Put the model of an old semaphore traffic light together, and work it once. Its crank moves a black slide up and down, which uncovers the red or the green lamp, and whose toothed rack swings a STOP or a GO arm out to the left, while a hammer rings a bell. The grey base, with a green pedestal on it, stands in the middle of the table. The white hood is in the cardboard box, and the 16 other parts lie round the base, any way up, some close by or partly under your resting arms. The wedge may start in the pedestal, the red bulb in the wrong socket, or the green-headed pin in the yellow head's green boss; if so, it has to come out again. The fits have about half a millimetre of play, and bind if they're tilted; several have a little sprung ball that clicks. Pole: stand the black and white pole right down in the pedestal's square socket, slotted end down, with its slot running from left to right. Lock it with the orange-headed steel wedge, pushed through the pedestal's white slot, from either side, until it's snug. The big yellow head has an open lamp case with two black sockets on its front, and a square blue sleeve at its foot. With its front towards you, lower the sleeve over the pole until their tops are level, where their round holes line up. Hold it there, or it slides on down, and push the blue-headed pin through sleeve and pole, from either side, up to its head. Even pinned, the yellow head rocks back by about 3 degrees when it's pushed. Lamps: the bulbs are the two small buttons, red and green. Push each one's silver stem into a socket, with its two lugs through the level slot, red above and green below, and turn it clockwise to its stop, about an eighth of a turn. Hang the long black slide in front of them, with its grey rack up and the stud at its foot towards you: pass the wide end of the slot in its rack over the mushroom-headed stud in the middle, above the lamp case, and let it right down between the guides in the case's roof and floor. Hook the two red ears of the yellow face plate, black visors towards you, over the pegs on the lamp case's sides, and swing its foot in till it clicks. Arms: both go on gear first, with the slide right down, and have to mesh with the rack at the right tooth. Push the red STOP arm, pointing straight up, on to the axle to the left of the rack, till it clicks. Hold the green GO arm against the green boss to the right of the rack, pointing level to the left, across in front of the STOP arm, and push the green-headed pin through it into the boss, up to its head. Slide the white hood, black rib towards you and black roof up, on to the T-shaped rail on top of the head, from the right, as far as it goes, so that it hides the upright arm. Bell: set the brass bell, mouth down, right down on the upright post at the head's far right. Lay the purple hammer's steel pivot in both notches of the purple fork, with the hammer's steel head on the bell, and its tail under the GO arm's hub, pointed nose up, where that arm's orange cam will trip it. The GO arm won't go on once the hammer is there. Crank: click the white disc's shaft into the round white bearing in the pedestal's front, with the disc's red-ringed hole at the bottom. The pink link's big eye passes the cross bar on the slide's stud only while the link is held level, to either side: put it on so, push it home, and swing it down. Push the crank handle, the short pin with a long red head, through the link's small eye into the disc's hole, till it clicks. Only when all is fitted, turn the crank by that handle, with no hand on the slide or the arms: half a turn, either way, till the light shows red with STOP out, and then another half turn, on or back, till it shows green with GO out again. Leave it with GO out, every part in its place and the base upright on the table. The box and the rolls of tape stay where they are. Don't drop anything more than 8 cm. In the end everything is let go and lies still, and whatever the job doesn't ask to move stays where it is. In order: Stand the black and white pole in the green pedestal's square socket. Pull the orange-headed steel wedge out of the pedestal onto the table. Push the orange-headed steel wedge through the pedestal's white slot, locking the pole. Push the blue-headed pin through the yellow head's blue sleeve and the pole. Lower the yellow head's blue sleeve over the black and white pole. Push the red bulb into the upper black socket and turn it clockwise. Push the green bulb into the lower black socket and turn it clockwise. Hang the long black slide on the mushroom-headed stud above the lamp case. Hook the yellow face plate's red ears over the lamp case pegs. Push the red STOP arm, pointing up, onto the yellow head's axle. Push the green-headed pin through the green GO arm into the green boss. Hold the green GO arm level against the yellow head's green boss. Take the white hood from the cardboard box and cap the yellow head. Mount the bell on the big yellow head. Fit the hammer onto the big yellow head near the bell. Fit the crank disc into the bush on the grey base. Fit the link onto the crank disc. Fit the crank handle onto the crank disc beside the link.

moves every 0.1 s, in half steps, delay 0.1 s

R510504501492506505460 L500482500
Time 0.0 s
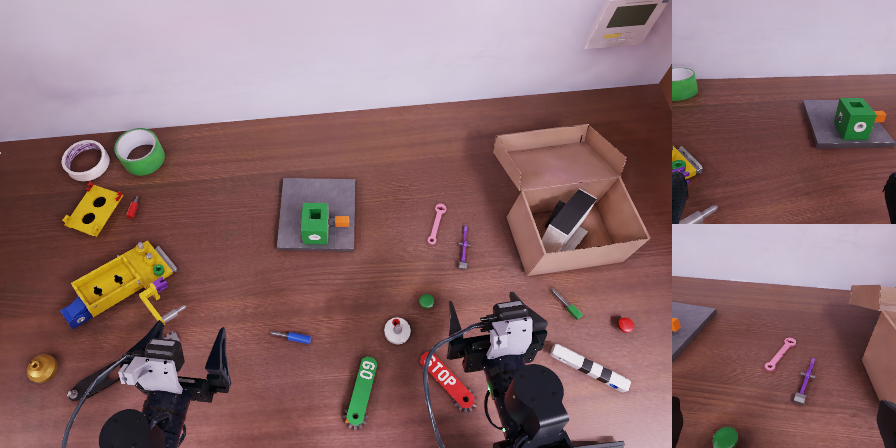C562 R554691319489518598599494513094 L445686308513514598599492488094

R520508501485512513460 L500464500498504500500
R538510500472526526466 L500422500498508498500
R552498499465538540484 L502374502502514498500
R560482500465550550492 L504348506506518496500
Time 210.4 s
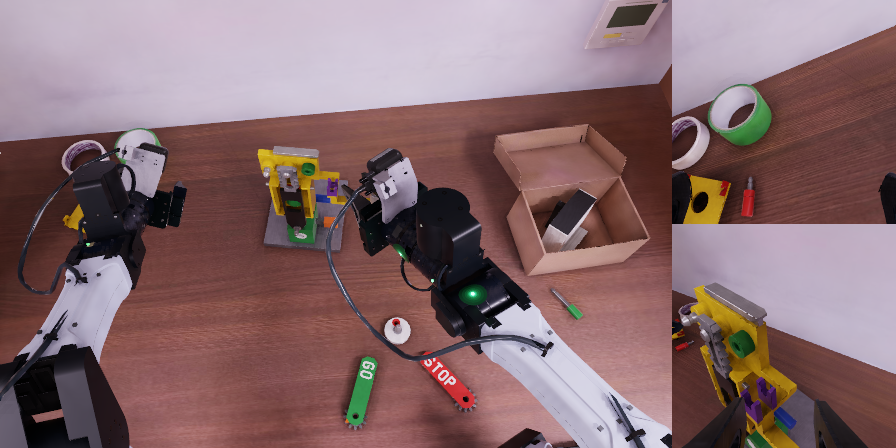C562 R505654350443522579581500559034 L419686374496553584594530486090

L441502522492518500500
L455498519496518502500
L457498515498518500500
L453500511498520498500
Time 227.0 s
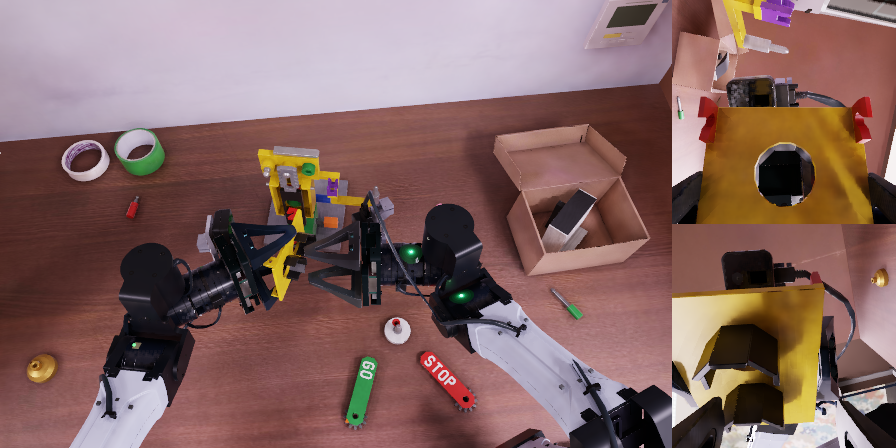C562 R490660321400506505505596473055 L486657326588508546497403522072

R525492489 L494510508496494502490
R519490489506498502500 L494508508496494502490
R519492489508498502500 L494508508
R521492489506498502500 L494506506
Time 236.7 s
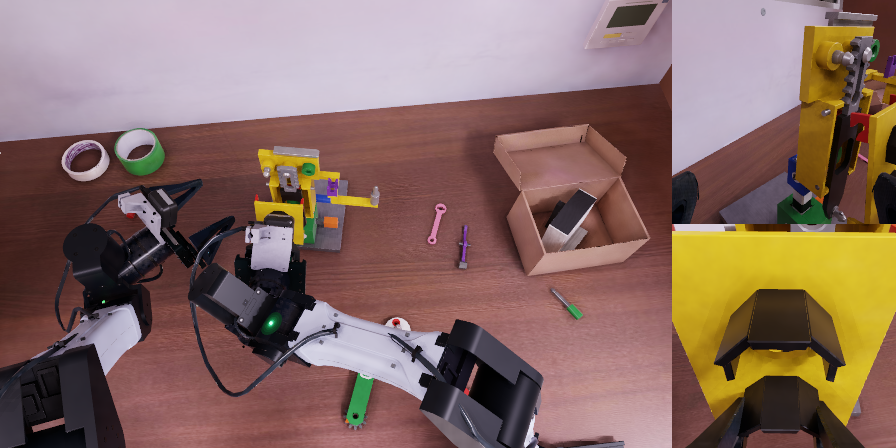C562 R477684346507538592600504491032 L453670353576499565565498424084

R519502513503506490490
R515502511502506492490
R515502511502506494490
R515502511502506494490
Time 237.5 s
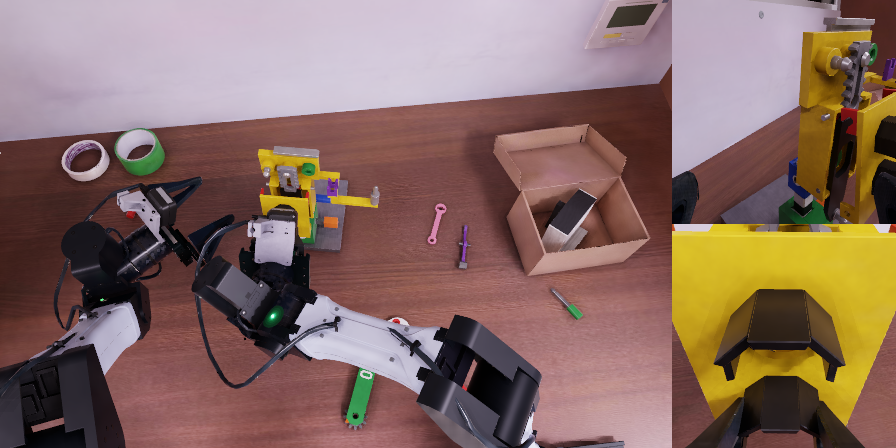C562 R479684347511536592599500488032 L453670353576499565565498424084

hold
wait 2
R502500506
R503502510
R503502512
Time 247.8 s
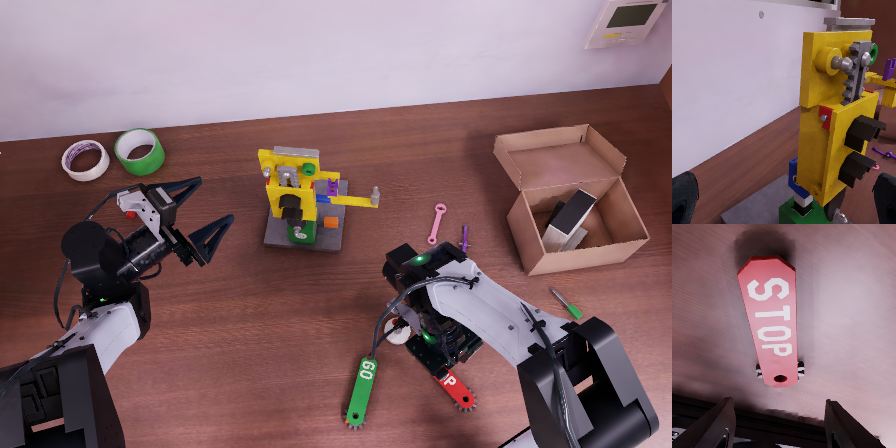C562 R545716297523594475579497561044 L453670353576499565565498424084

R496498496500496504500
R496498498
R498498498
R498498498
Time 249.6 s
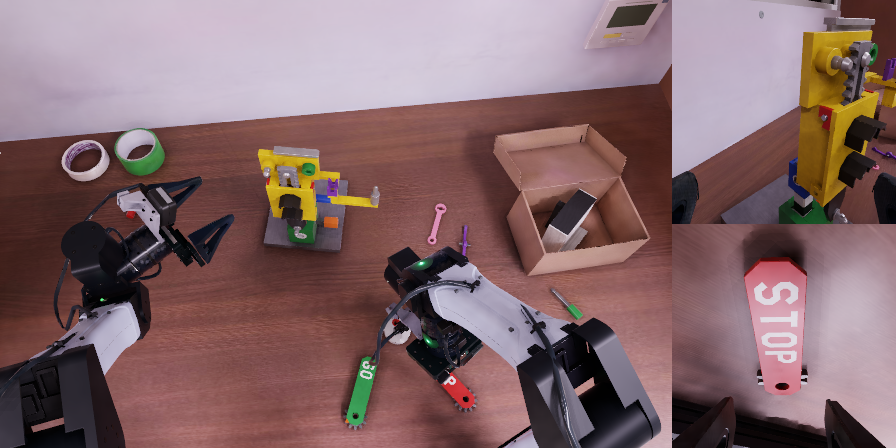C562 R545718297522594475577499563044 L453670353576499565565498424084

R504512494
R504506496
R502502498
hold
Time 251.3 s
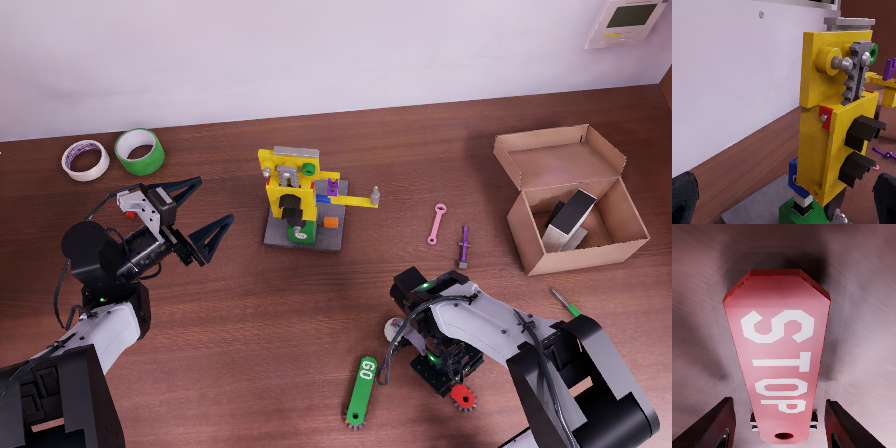C562 R547728293521595477577499564044 L453670353576499565565498424084

R508510493494500496500
R508510495494500496500
R508508495494500496500
R506508494494500496500
R504506496
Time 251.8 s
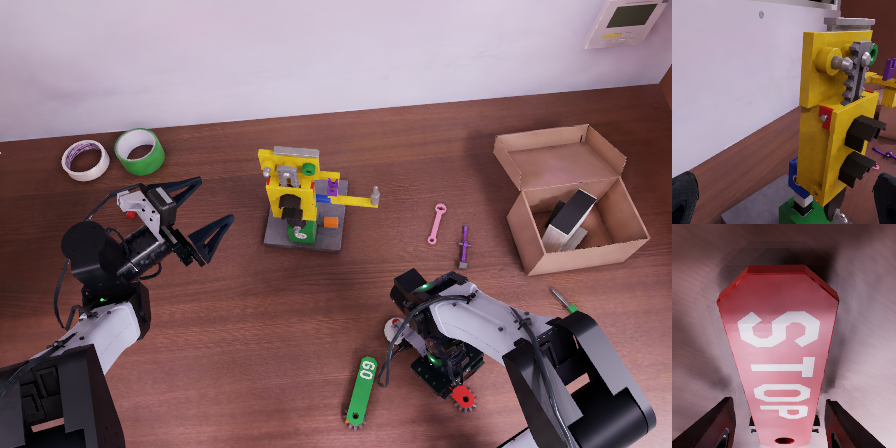C562 R547728293522594475577499564044 L453670353576499565565498424084

R504504498
hold
hold
R500500500500500500460
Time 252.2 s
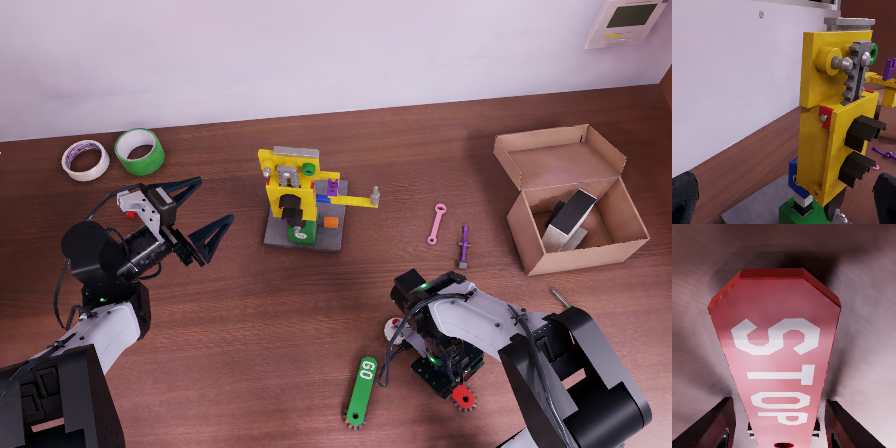C562 R547729293522594474577500564044 L453670353576499565565498424084

R500500500500500500460
R500500500500500500473
R500500500500500500473
R500500500500500500473
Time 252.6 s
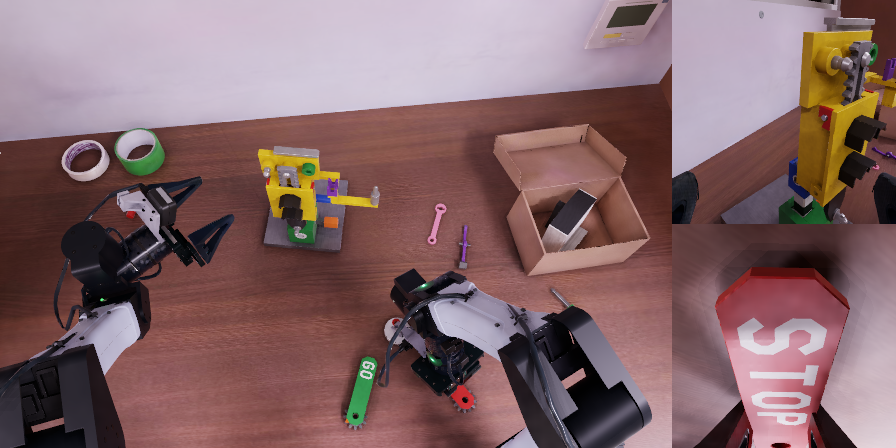C562 R548729293522594474577500564028 L453670353576499565565498424084

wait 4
R500494500
R500490500
R500474500
R500456502
R489442517510498503490
R477430541520496505490
R461428574536494502490
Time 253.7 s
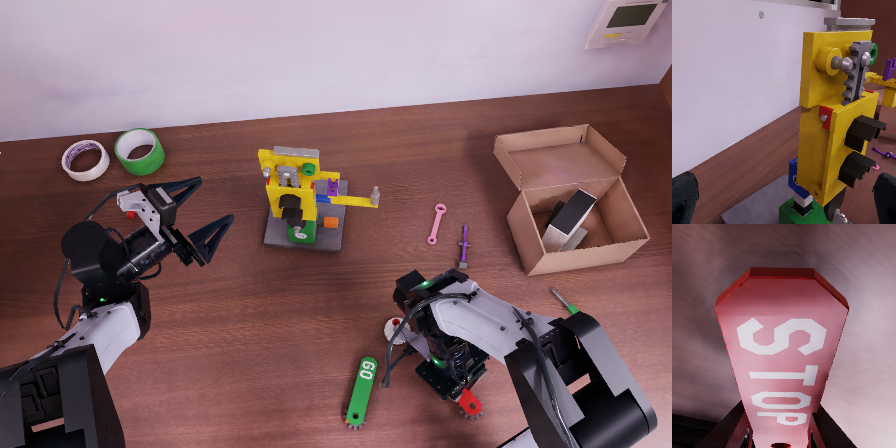C562 R549723291524593471577500564028 L453670353576499565565498424084

R450430597548492497490
R435428614562492494490
R428422620571496492490
R421414619574500495490
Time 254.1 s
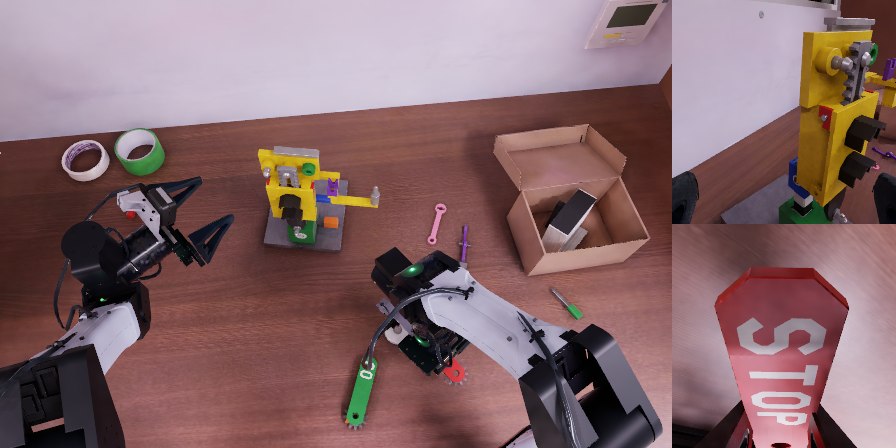C562 R539714305526596495572484567028 L453670353576499565565498424084

R417406615574504499490
R412400603574506503490
R408396595572508506490
R405388580571510510490
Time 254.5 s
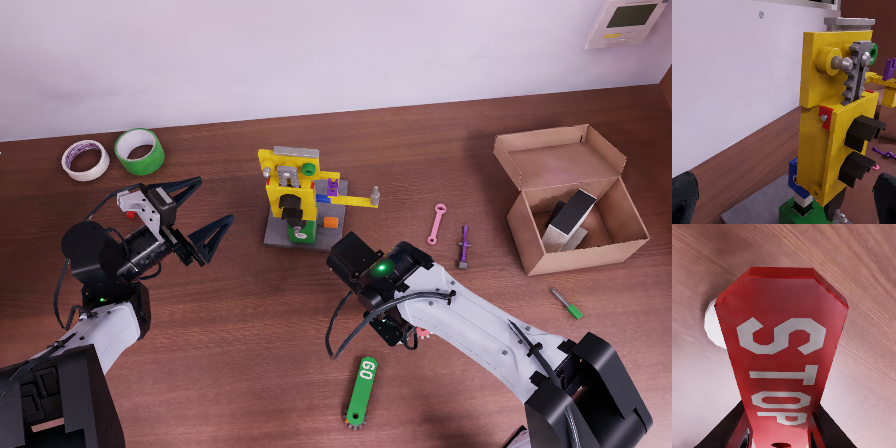C562 R525702321523593529572464559028 L453670353576499565565498424084

R403380574571512514490
R404372560569514520490
R405366552569514526490
R405362542568516532490
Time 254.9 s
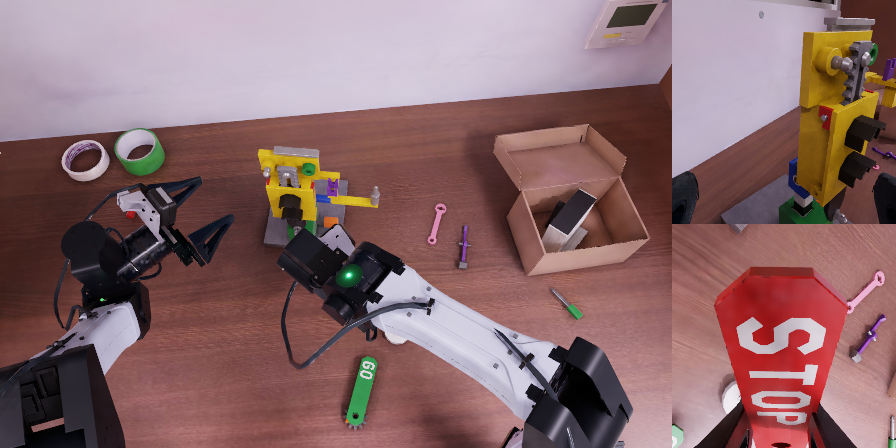C562 R509686330516581556577454545028 L453670353576499565565498424084

R406360534566518536490
R403372540568524540490
R403384548569528546490
R409398552567534550490
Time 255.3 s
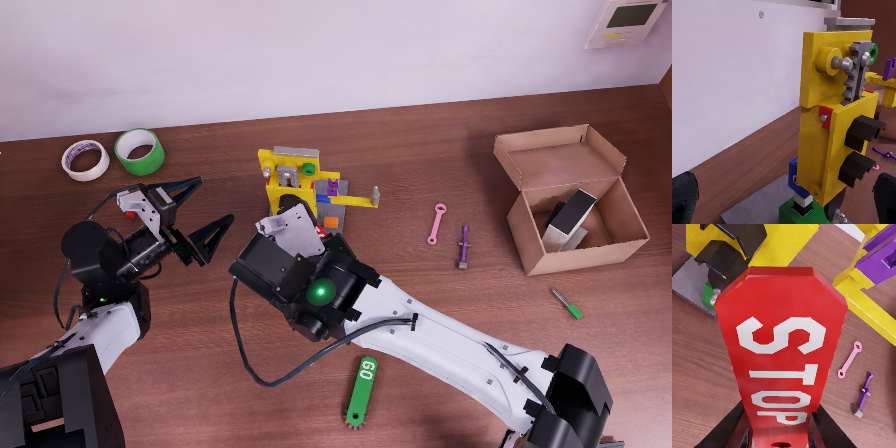C562 R493671335506565576586459529028 L453670353576499565565498424084

R417406551565538552490
R425408543563538554490
R436410534561538556490
R462420534549534545490
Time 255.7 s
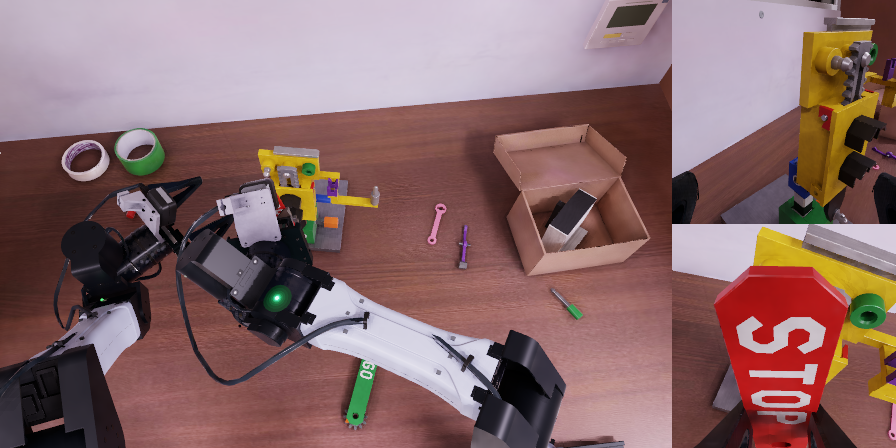C562 R475662346504537593598483503028 L453670353576499565565498424084

R482428537538530536490
R500442534525522524490
R506452530517514515490
R511458521511512511490
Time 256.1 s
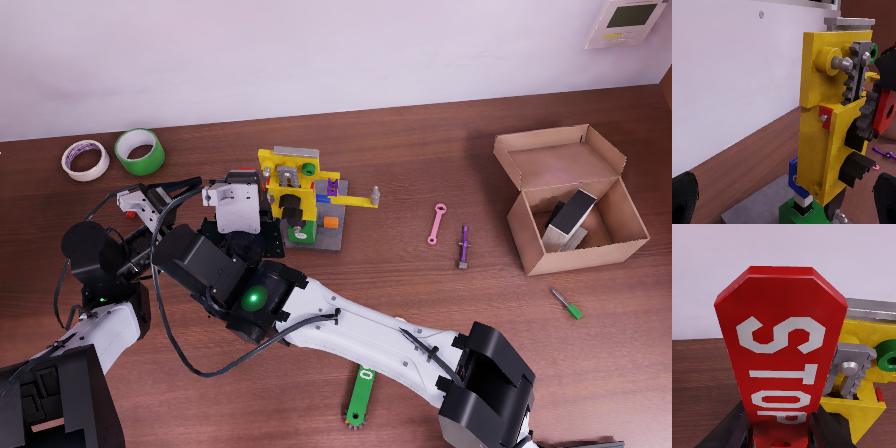C562 R471657351508526596600496493027 L453670353576499565565498424084

R511462513510510507490
R506464504508508506490
R504466502508506506490
R504466502508506506490
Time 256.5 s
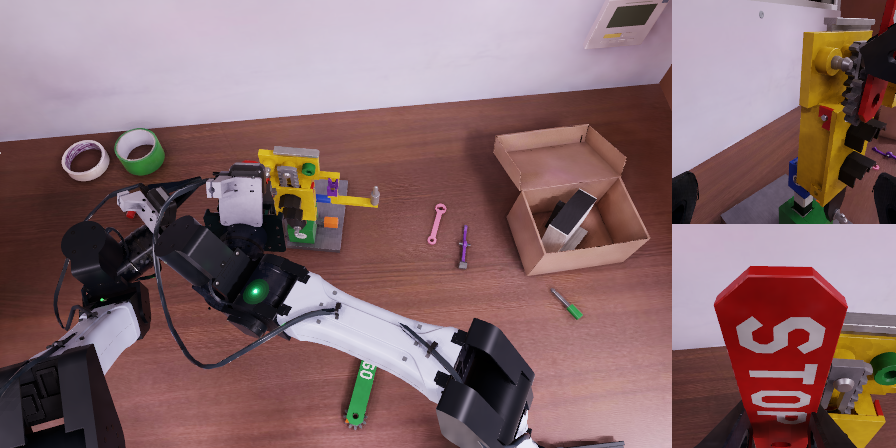C562 R472657352509525596600496492027 L453670353576499565565498424084

R504466502508506506490
R504470502508506504490
R504482500504504502490
R502492500
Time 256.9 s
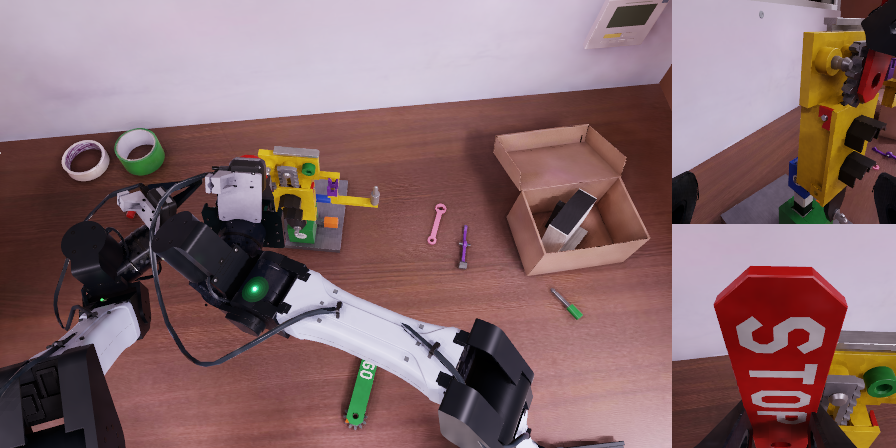C562 R472653352511522597599499489027 L453670353576499565565498424084

hold
hold
hold
hold
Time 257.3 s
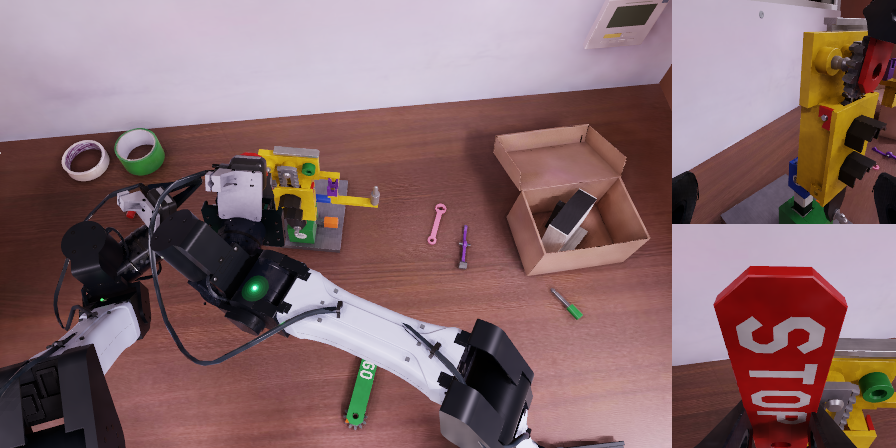C562 R473652352512522597599499488027 L453670353576499565565498424084

hold
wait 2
R500500500494500502490
R500500502488500503490
R500498506487500509490
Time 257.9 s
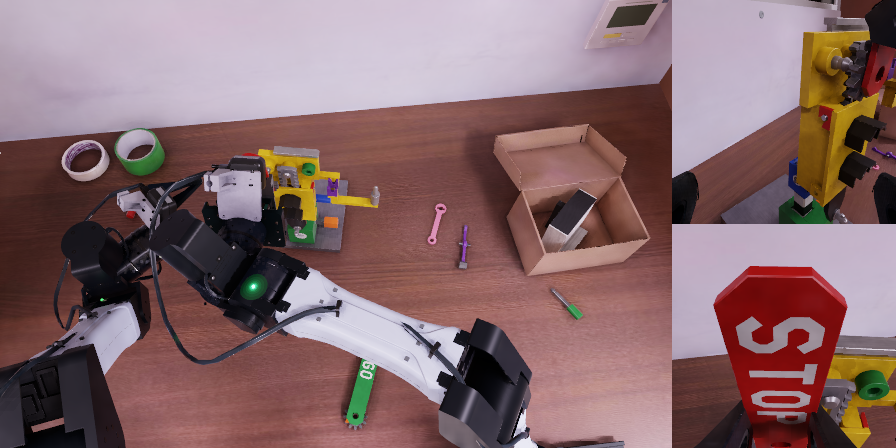C562 R473653352513525596599494488027 L453670353576499565565498424084

R498496508487500515490
R498500508489500515490
R496502508495500514490
R496506506497500512490
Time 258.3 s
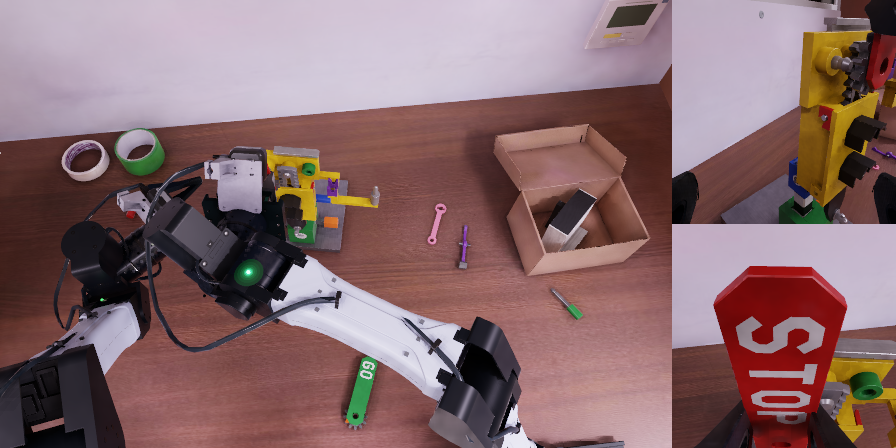C562 R473651353513530594599497488027 L453670353576499565565498424084

R498508504498500508490
R498506506498500506490
R500504508
R502502508
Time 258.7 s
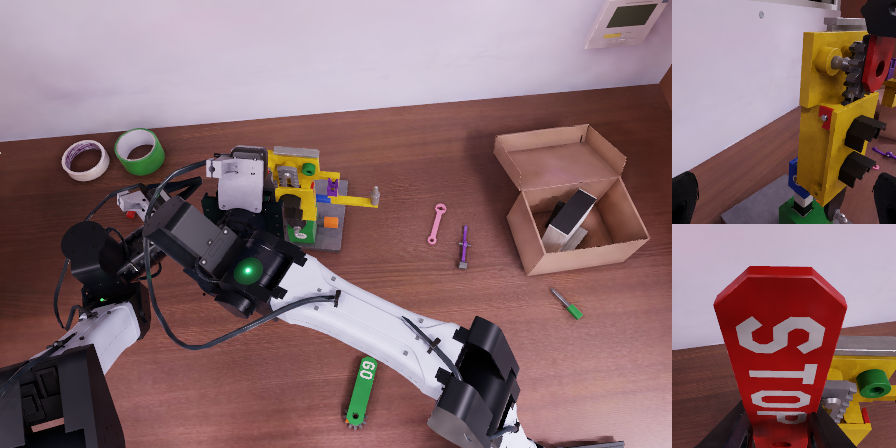C562 R473652353512531594599499488027 L453670353576499565565498424084

R502502508
R500500506
hold
hold
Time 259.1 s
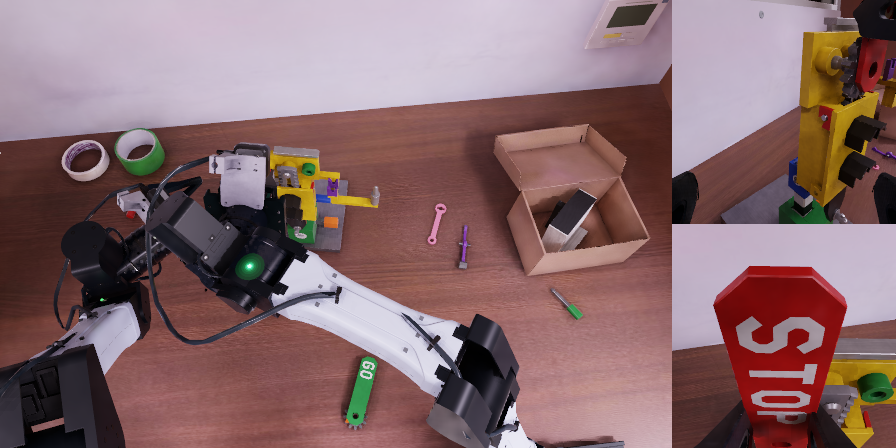C562 R473652354512532594599499488027 L453670353576499565565498424084

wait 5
R500500502
R500500504
R500500506
R500502508
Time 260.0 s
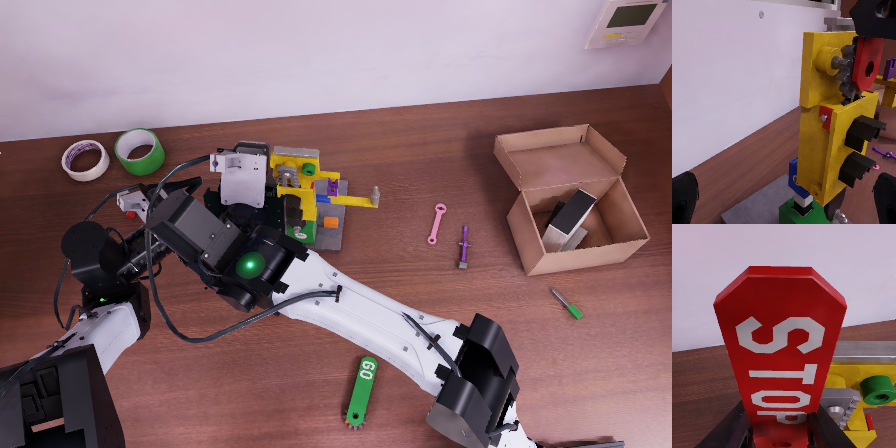C562 R473652355512532594599500488027 L453670353576499565565498424084

R500500506
R500500504
hold
hold
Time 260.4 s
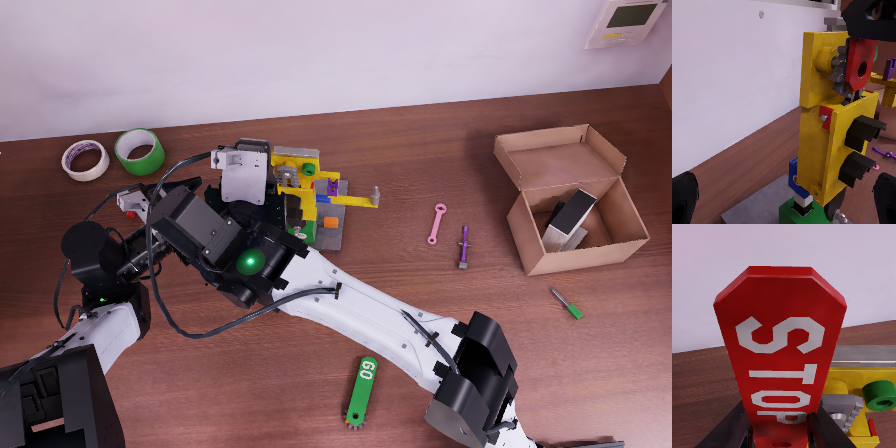C562 R473652356512532594599501487027 L453670353576499565565498424084

hold
hold
R500500502
R502498506
R501498510498498500490
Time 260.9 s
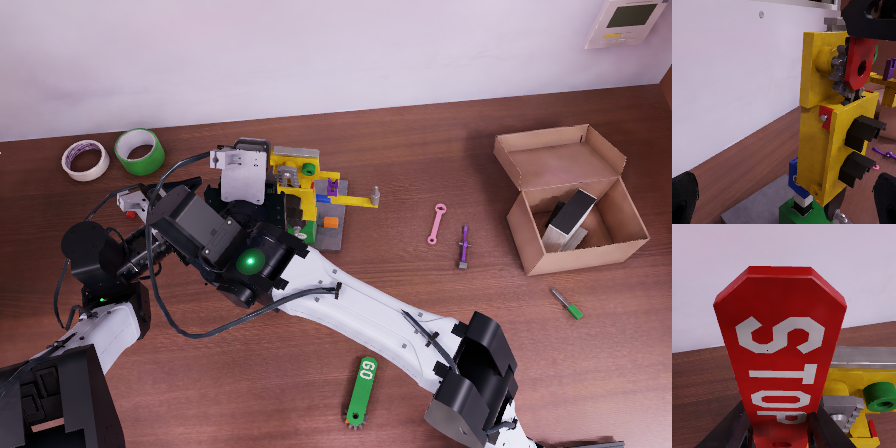C562 R473652356512532594599500488027 L453670353576499565565498424084

R501498512
R501500512496500500490
R501498510
R501498510496500500490
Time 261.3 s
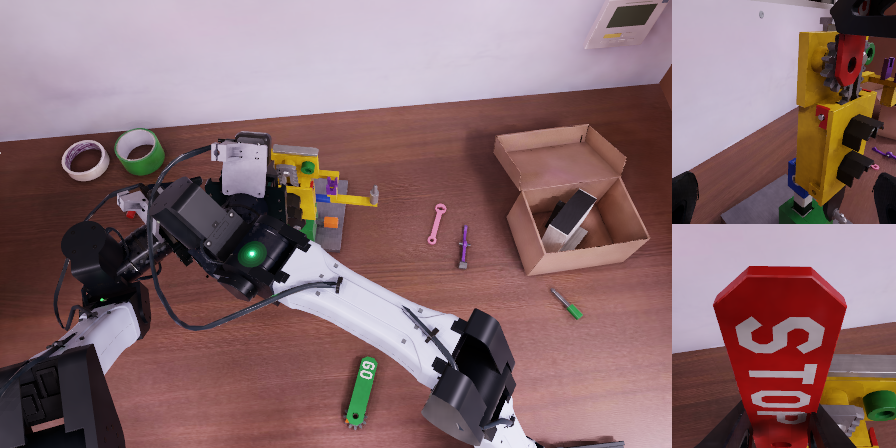C562 R473652358511533594599500488027 L453670353576499565565498424084

R503498512
R505498514496500502490
R507498516
R507500512496500500490
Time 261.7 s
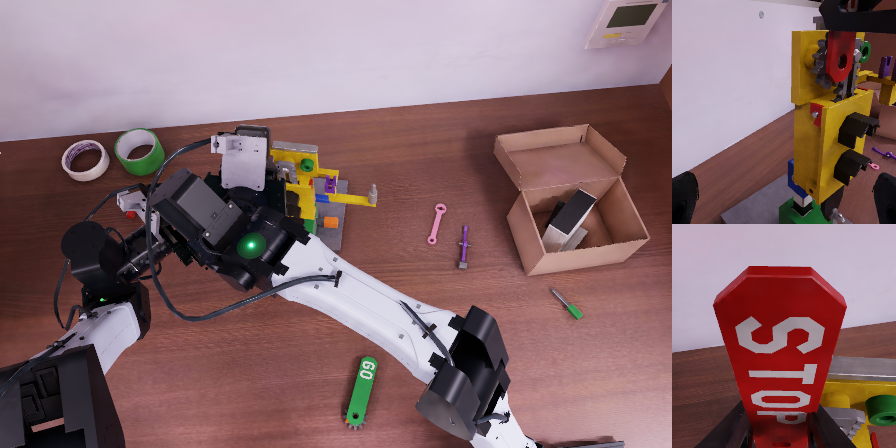C562 R473652360510535593599500489027 L453670353576499565565498424084

R507500512
R507498510
R507498508
R508500506
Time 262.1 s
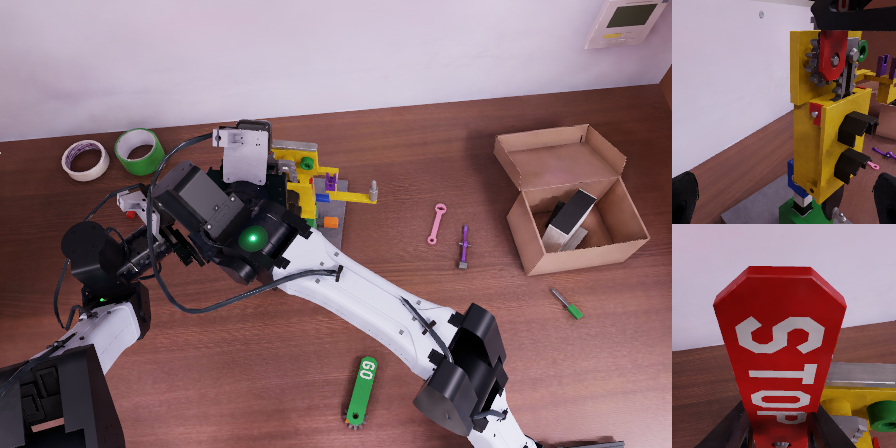C562 R473652361510536593599500490027 L453670353576499565565498424084

R508500506
R508500506
R508500506
R508500506
R508500506
R506500504
R506500504
R506500504
R504500504
R500500500500502500514
R496500498500500500513
R494500496500500500511
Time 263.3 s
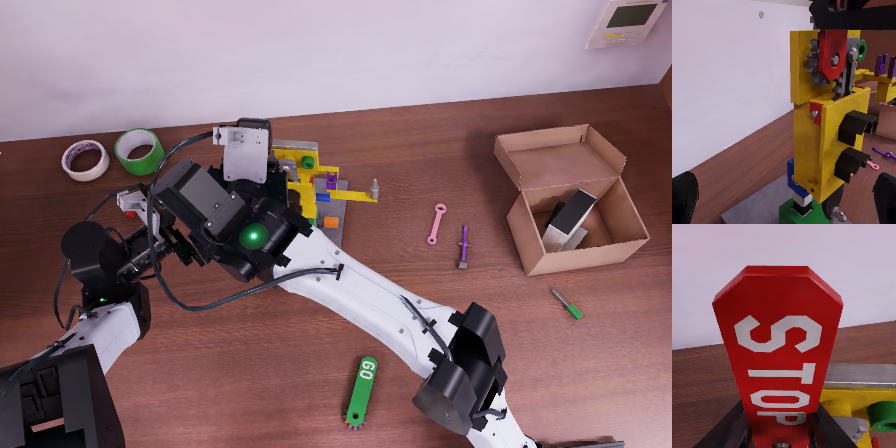C562 R474651362511536592599500489039 L453670353576499565565498424084

R487504489
R485508485
R487510485
R487508479
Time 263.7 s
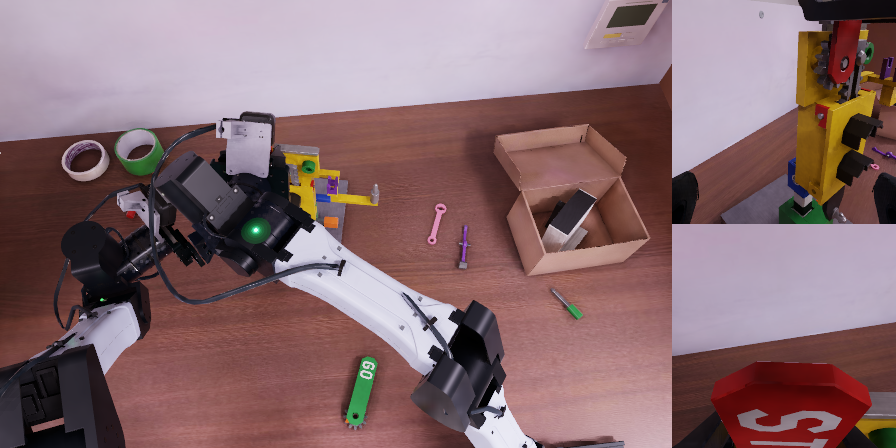C562 R474650363511536593599500488039 L453670353576499565565498424084

R486506475
R484502463
R483496453
R482486441
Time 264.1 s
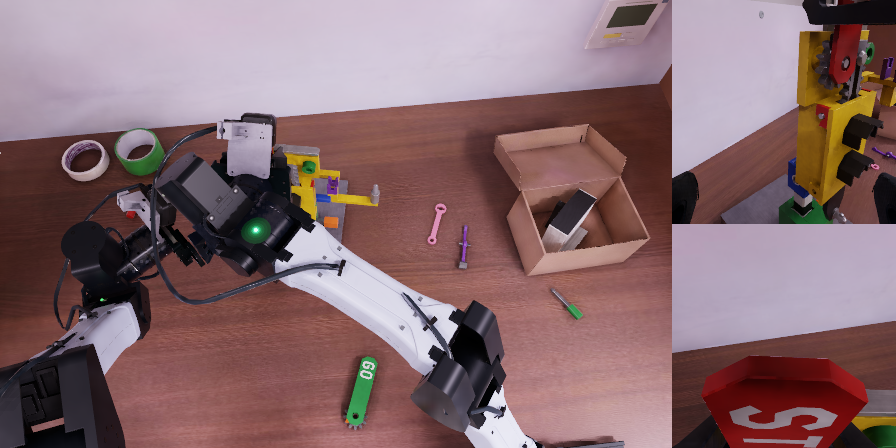C562 R475651362513537592599498487039 L453670353576499565565498424084

R478476427502494504500
R502470430500496500493
R534464438496496494493
R565462452493498490500
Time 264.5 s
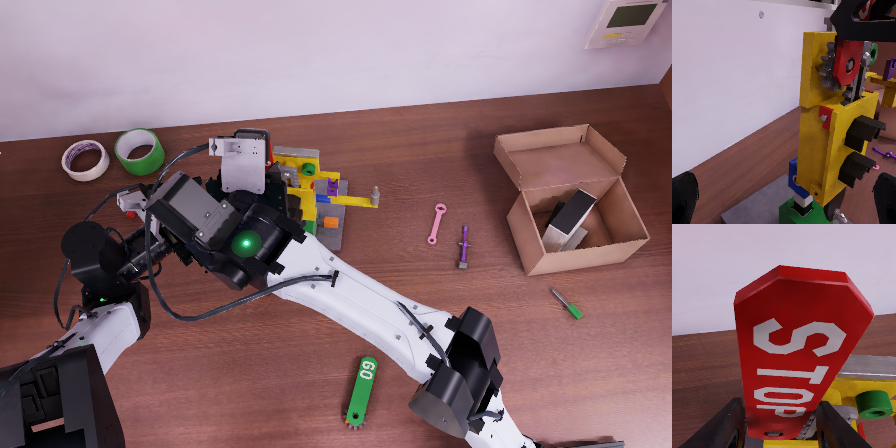C562 R476653356514540591599492488033 L453670353576499565565498424084

R585464459491498485500
R604468464489500477500
R578472475493498486500
R568488472489496483500
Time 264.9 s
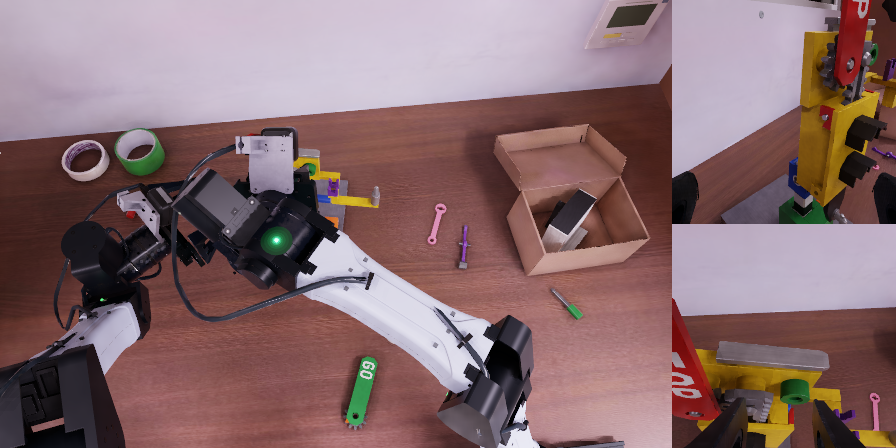C562 R489648354519543588598484487033 L453670353576499565565498424084

R566504466483492479500
R578512463480490475500
R562502466485490483500
R563500460485490485500
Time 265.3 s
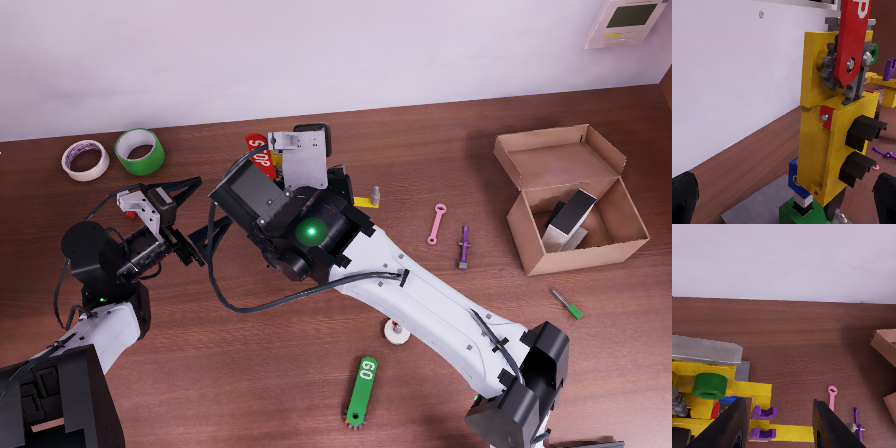C562 R500650353524547585596473488033 L453670353576499565565498424084

R567508456481490483500
R577516453477490479500
R557512459481490485500
R557514457481490485500
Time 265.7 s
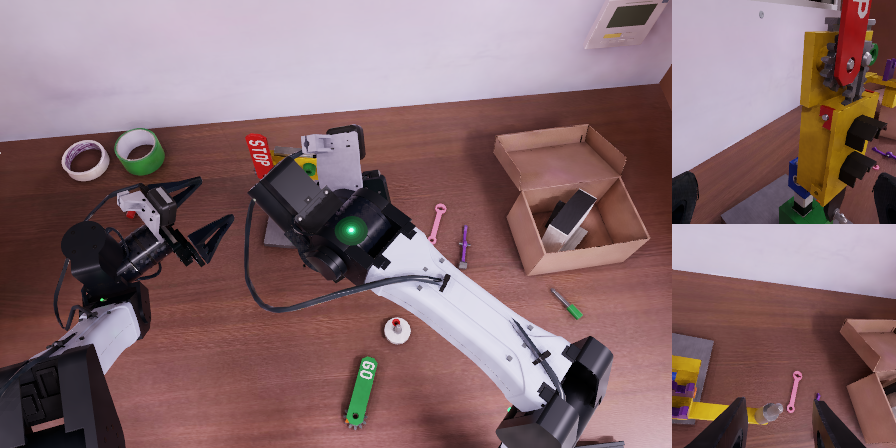C562 R513650349529552580592462492033 L453670353576499565565498424084

R563522454477490485500
R575528451473490482500
R553518457481490489500
R548528469479490489500
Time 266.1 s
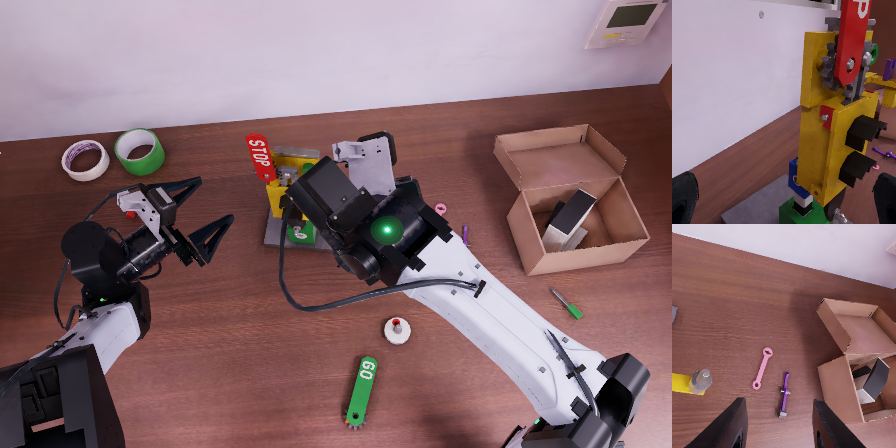C562 R525653346533558575589454496033 L453670353576499565565498424084

R554542477473490486500
R567554482465490484500
R543540479473488488500
R539540480472486492500
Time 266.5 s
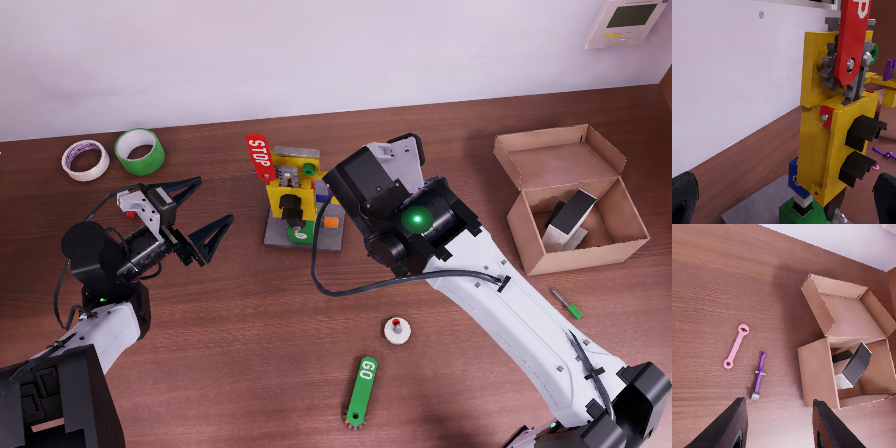C562 R536659347538564567585447501033 L453670353576499565565498424084

R543546485470486494500
R557556489466488494500
R537546486472488496500
R535548484470486498500
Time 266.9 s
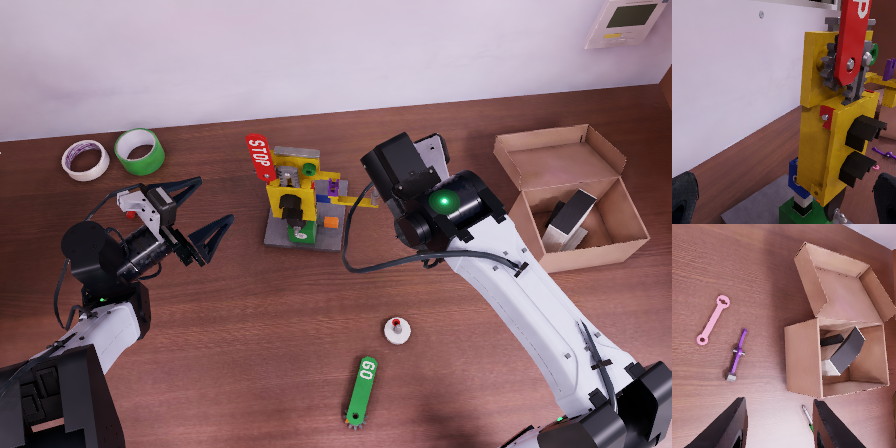C562 R546665349541571557583445509033 L453670353576499565565498424084

R539554484468484500500
R551564485464486500500
R533554482470484500500
R529556480470484504500
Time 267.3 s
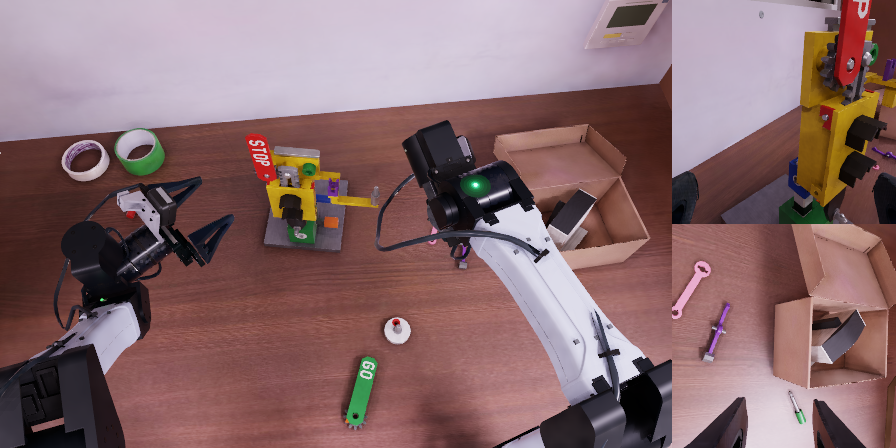C562 R557670349542577548582446516033 L453670353576499565565498424084

R535562478468482506500
R548570477463484508500
R527560478470484506500
R524562475471482510500
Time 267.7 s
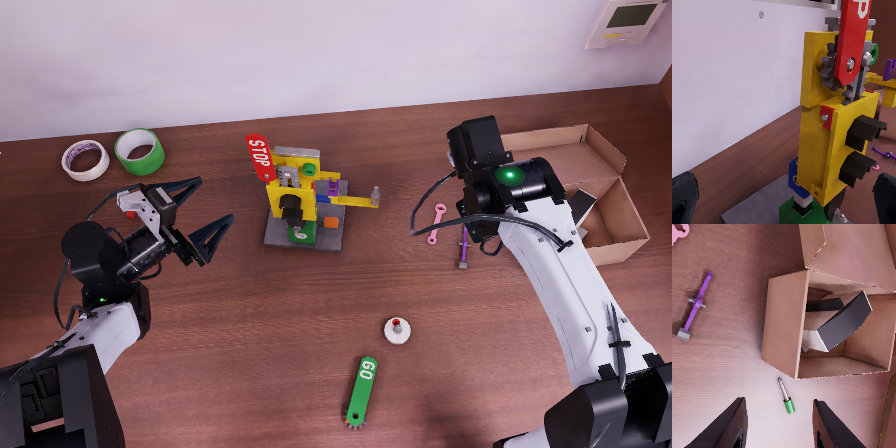C562 R566676349540583540583449523033 L453670353576499565565498424084

R528568472469480512500
R542574467465482514500
R524564469471482512500
R520564467473480516500
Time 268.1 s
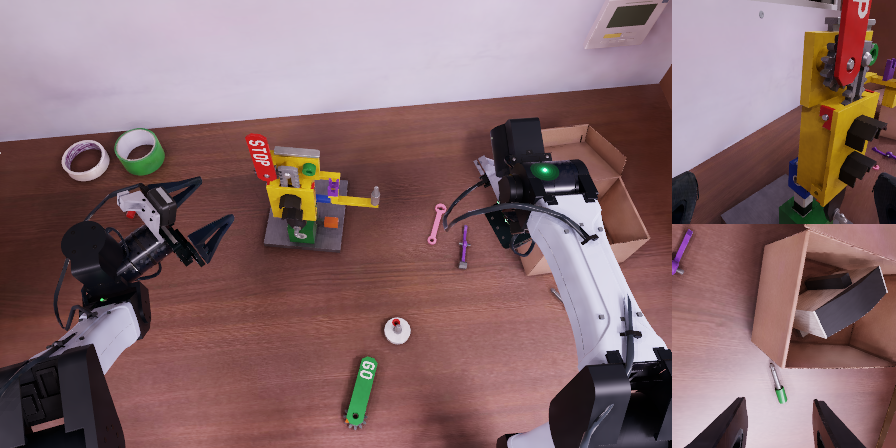C562 R577682346536588530584455530033 L453670353576499565565498424084

R522566463475480520500
R535570458472480524500
R516560465477480521500
R512560463481478523500
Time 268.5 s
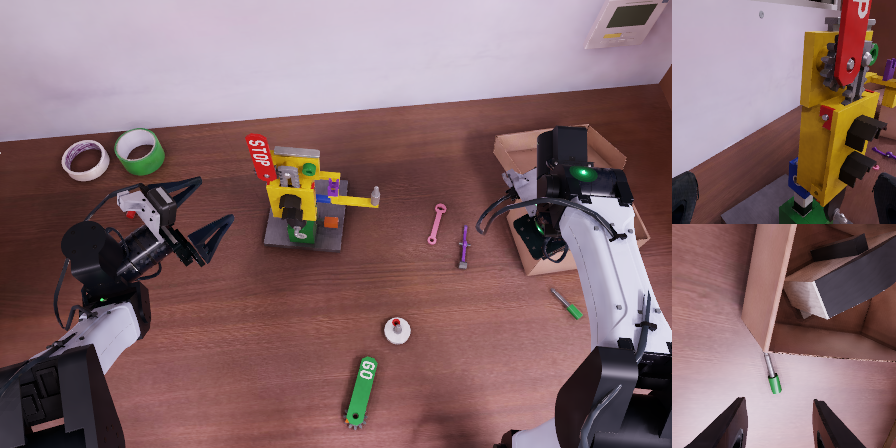C562 R589690342529593521586465536033 L453670353576499565565498424084

R515562459482478527500
R525566449482478531500
R509556458486478527500
R503556458490476529500
